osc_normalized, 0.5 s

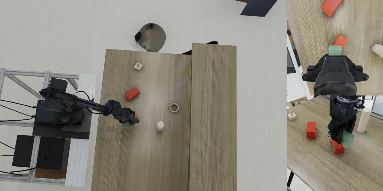R 241 -28 75, 0 1 -100, 99 -13 -1, 30. Camera 318 -226 1323, -1 24 -97, 100 5 0

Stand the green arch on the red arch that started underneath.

[0.032, 0.373, 0.019, -0.005, -0.015, -0.534, 0.26]
